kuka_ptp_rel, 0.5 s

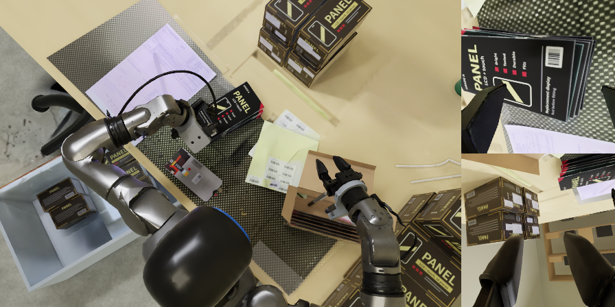R joints -102 -84 77 -12 -82 -37 -20, 314 -63 186, 40 70 -59, -82 56 11, 33. L joints 17 84 24 -30 -1 4 -64, 220 220 75, 33 -27 -90, -88 26 -40, 77. Camera 80 7 916, 15 13 -98, 65 -76 0

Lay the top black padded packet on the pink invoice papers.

R: PTP_REL {A1 0.17, A2 -0.16, A3 -0.07, A4 -0.15, A5 -0.05, A6 0.11, A7 0.00}
R: GRIP(33.8)
L: PTP_REL {A1 -0.19, A2 0.07, A3 -0.40, A4 0.43, A5 0.05, A6 -0.12, A7 0.26}
L: GRIP(77.9)
